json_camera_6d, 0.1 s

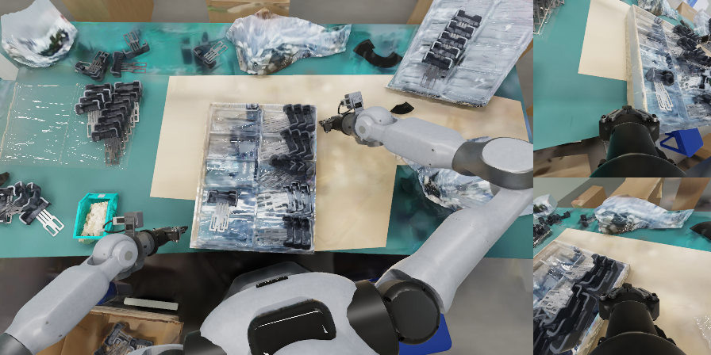R 185 -191 1221, -35 -17 92, 90 -34 28, 0. L -253 159 1111, 37 -8 92, 92 -6 -38, 0. Camera 1148, 0 -29 -96
{"right": {"position": [0.185, -0.191, 1.221], "rotation": [-0.264, -0.926, -0.271, 0.897, -0.339, 0.284], "gripper": 0.000}, "left": {"position": [-0.253, 0.159, 1.111], "rotation": [-0.088, -0.995, -0.053, 0.924, -0.062, -0.377], "gripper": 0.000}}

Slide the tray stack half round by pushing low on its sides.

{"right": {"position": [0.173, -0.190, 1.221], "rotation": [-0.256, -0.931, -0.260, 0.904, -0.326, 0.278], "gripper": 0.000}, "left": {"position": [-0.239, 0.158, 1.110], "rotation": [-0.099, -0.994, -0.051, 0.920, -0.072, -0.386], "gripper": 0.001}}
